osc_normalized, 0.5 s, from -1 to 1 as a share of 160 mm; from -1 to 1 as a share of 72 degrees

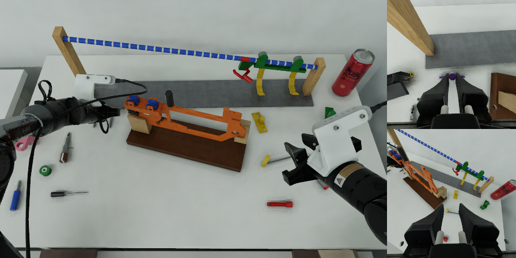R 249 -201 204, 76 26 -60, 41 -91 12, 31. L 441 268 34, 56 -3 -83, -5 -100 0, 13. Camera -4 -7 705, 50 2 -87, 1 -100 -1

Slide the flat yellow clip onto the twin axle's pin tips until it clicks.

[0.000, 0.000, 0.000, 0.000, 0.000, 0.000, 0.33, 0.005, -0.002, 0.003, -0.003, -0.001, -0.004, 1.00]
